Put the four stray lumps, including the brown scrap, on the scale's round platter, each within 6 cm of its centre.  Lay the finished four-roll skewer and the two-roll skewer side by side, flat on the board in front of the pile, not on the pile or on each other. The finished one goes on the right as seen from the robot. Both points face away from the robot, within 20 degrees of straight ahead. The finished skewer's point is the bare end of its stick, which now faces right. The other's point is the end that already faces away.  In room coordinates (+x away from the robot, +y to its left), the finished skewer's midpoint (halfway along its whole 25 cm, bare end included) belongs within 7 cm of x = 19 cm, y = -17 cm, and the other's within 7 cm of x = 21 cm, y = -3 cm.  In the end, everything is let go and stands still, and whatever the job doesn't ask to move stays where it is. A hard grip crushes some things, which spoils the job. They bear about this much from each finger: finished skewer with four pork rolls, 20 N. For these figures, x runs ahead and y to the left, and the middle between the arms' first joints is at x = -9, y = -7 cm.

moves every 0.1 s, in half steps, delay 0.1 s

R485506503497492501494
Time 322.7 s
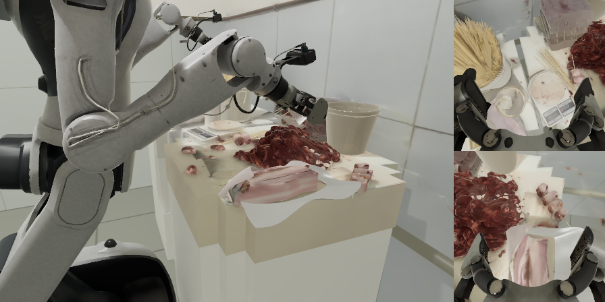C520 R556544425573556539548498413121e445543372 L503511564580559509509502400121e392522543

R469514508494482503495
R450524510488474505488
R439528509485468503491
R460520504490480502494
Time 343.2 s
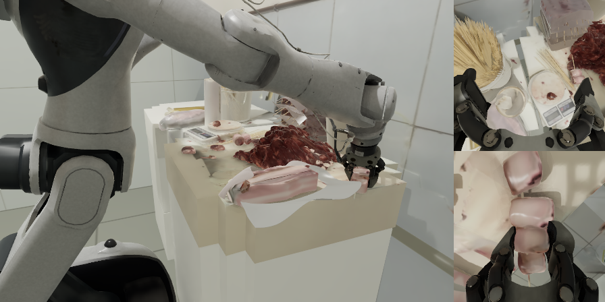C520 R595591422524591534586496449041e509505380 L503511564580559509509502400121e392522543

R500500500500500500494
R500494500499492497494
R501490503499486493504
R502484501497478487500
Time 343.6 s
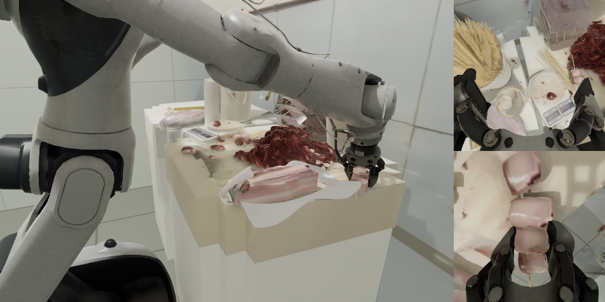C520 R595590422524591534588495452040e509505379 L503511564580559509509502400121e392522543

R502480501497472485500
R501482498498470483500
R501484498498470481500
R498470495497474487500
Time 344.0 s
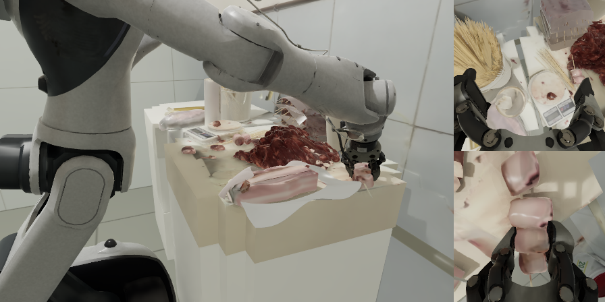C520 R595587423527589537594483471040e509504372 L503511564580559509509502400121e392522543

R496456491498476495500
R503442495502480496500
R503442495501486498500
R504464497501492498500
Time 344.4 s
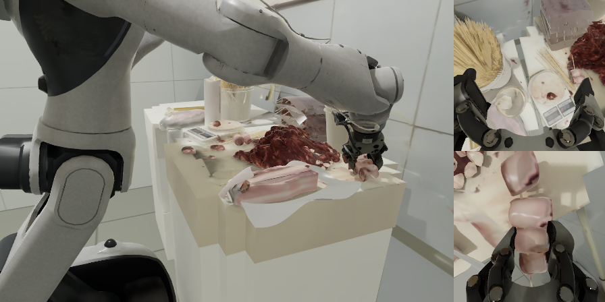C520 R594579422524588541597480487039e509501367 L503511564580559509509502400121e392522543

R504484500
hold
hold
hold
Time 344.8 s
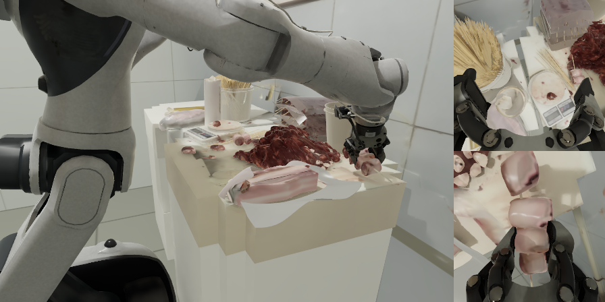C520 R594576421523588541597479489039e509500365 L503511564580559509509502400121e392522543

R485486503500492500500
R468474506499484502500
R446462508497472501500
R433454508497464501500
R431456507497464501500
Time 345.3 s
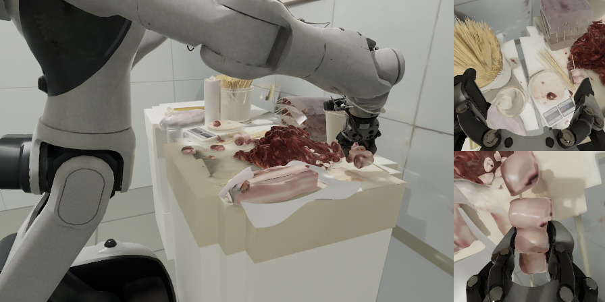C520 R586570423516589543598480504039e508497360 L503511564580559509509502400121e392522543

R436460505496468500500e501446460
R455472504497476501500e507444474
R458472498496474500500
R444470503496468500500
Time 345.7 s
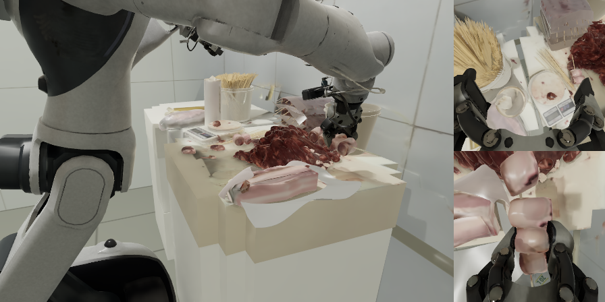C520 R574564425505589544595482526039e508489352 L503511564580559509509502400121e392522543

R458476503496476500500
R459478501496476500500
R444478505495468502500
R460482504496476500500
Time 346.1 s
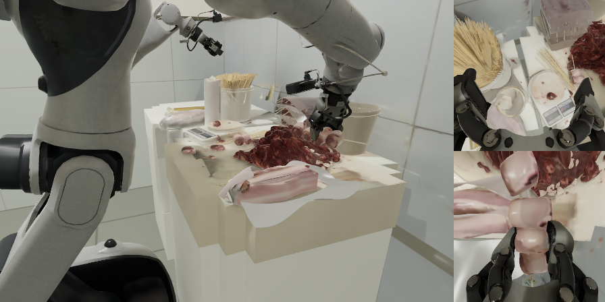C520 R563560426495590543588484545039e509477351 L503511564580559509509502400121e392522543

R461484505496476498500
R439486509497466501500
R428486512496460503500
R431488512495460502500
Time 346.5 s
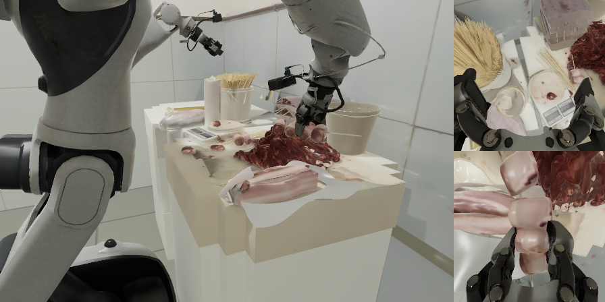C520 R552557427485591538576486563039e510468352 L503511564580559509509502400121e392522543

R430494509495464502500
R426498511496466503500
R444500509499476502500
R442504508497474501500e503468520
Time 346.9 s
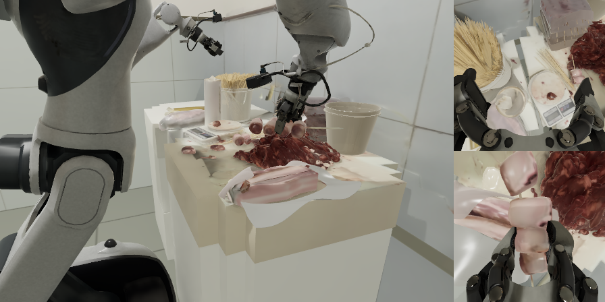C520 R538556429476592531559489580039e510461354 L503511564580559509509502400121e392522543

R435508509496470503500e505462530
R445506505495474502500
R447510506497474501500
R436516510497468501500
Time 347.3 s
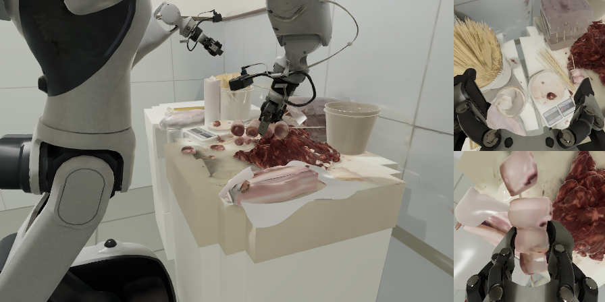C520 R526557430469592523541491591039e511456359 L503511564580559509509502400121e392522543

R448512509498476504500e507468542
R449518507498474504500e508464554
R447524502494464499500
R456518502495476502500
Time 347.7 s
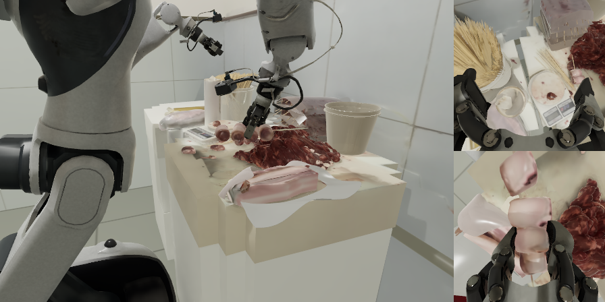C520 R517560431465592516524492597039e512453365 L503511564580559509509502400121e392522543

R457522505496476503500
R447532506496466503500e509490565
R431542507495462504500e510494580
R436546503494464503500
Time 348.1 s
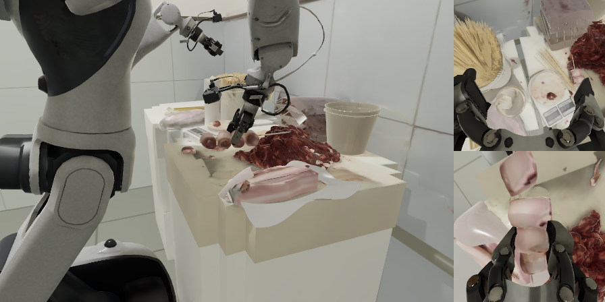C520 R507566433461592507504494600039e514452374 L503511564580559509509502400121e392522543

R452536502496474503500
R453538505496476503500
R455544508496476503500
R455544508496478503500
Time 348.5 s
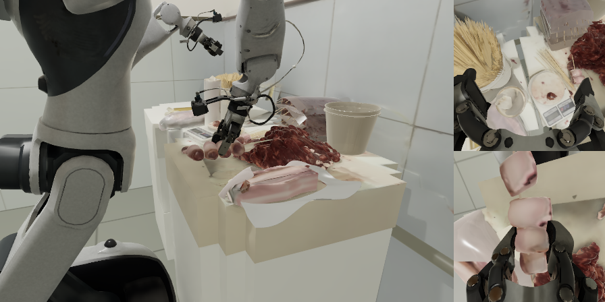C520 R497573434460592496484497599039e515455385 L503511564580559509509502400121e392522543

R471540508499488502500
R483538507
R490534506e501520523
R489528503e501516521
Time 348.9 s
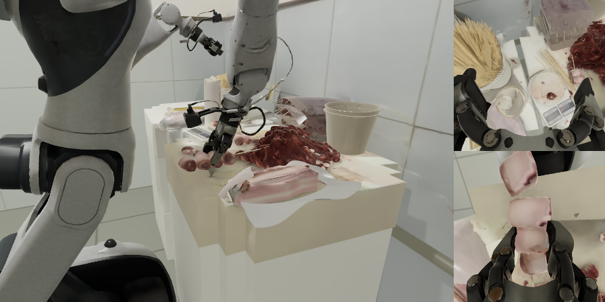C520 R492581435459591493477498597039e516460391 L503511564580559509509502400121e392522543

R493520501
R496518500
R497518501
R497518501
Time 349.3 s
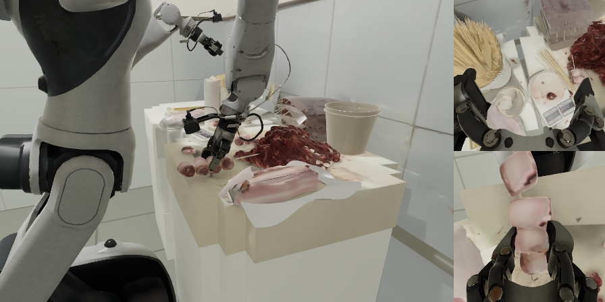C520 R491585435459591493477498597039e516463394 L503511564580559509509502400121e392522543

R497516501
R499516502
R500514500
R500508500500500500530
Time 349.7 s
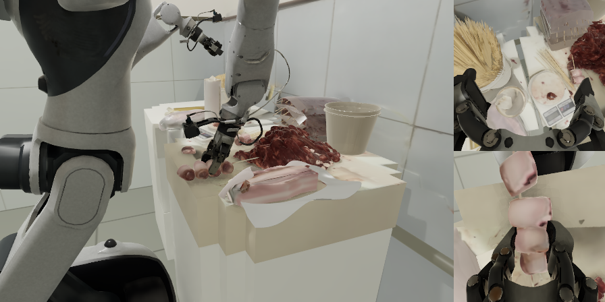C520 R491588436459591493477498597039e517465395 L503511564580559509509502400121e392522543

R498504499500500500530
R498502499500500500519
hold
hold
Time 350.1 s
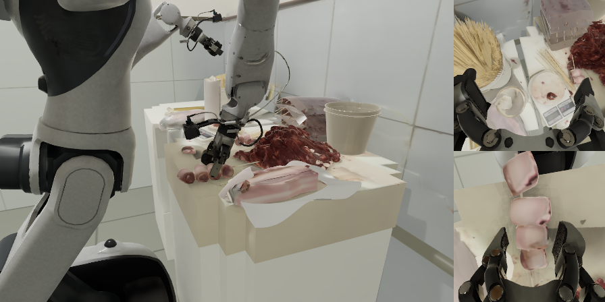C520 R491588436459591493477498597067e517465395 L503511564580559509509502400121e392522543

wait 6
R512476504 L493514483503508504495
R522450505 L485530468504514509495
R535438502 L478542455505518512489e451472517
R538436497501502498500 L476546447506522514492e442460524
